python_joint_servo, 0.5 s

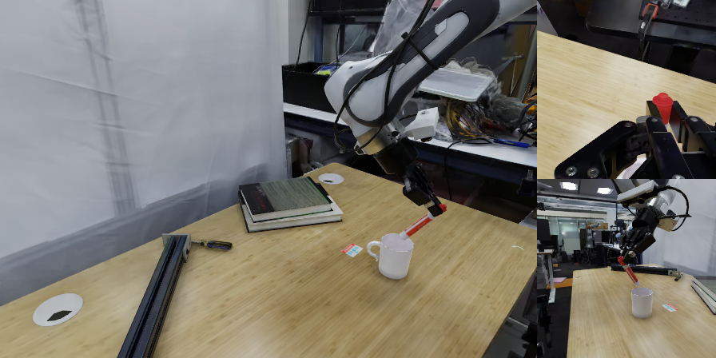R joints 5 23 -10 -112 -9 96 -15, 421 -89 198, -65 -15 -74, -21 98 -2, 16. Camera 285 643 573, 56 -71 -42, -79 -62 -1
arm.servo_j([0.089, 0.396, -0.182, -1.952, -0.150, 1.668, -0.256])
arm.gripper.move(0.016)

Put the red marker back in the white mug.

arm.servo_j([0.076, 0.518, -0.183, -1.780, -0.157, 1.516, -0.303])
arm.gripper.move(0.000)
